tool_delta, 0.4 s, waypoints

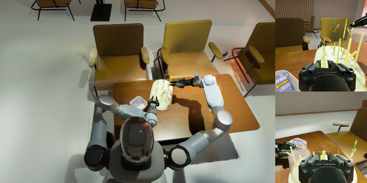R 286 1051 796, -85 45 25, 28 1 96, 21. L 165 1152 737, 19 34 92, 98 0 -20, 22. Camera 1234, 1 83 56, 100 -1 0

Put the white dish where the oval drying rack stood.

R510495476498499501502 L510500469491498503501
